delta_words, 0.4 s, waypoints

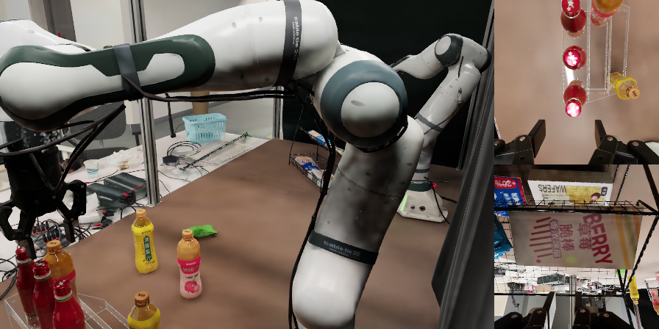R 440 515 1755, -83 51 -24, 28 0 -96, 24. L -330 349 542, 2 100 -2, 65 0 76, 60. Camera 762, 0 35 94, 100 0 0

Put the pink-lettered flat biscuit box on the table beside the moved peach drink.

R left 22 down 29 near 8 tipaway 0 close 1 L right 0 close 1
